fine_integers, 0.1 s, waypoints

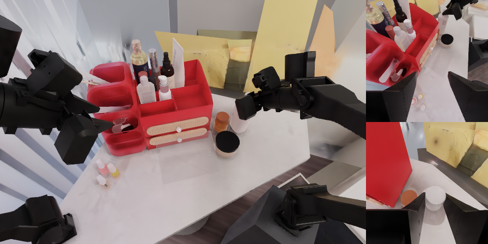R 324 -239 153, 68 35 -64, 45 -89 0, 21. L 139 139 301, 45 -54 -71, -78 -63 -1, 49. Camera -101 -10 571, 63 -3 -78, -5 -100 0
32358,-23854,15313,-26084,-6194,-12178,2136,13862,13911,30125,23824,-11443,9832,4897

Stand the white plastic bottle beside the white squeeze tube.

32275,-23549,23061,-26065,-6185,-12175,1316,13916,13879,30136,23790,-11470,9792,4940
